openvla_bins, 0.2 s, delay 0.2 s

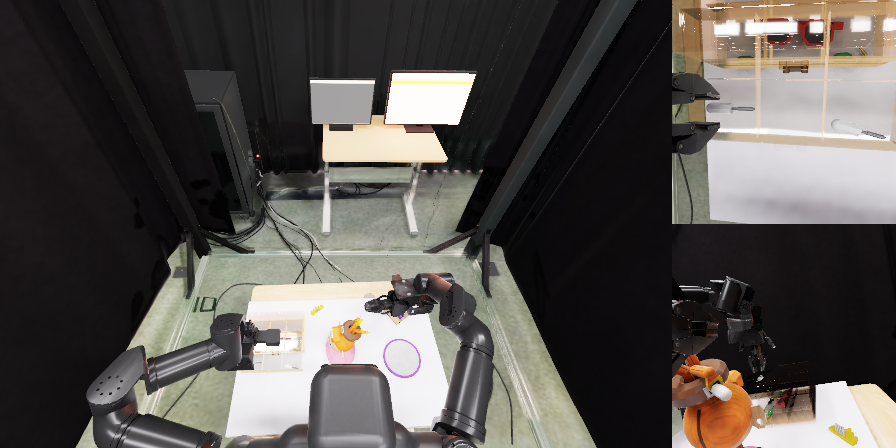R 119 305 1061, -99 11 -11, 3 82 57, 0. L -315 489 1038, -2 75 66, 5 66 -75, 21. Camera 1211, 2 -68 -73

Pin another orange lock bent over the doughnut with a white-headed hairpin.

128 128 128 128 128 128 0 127 128 128 127 127 129 51
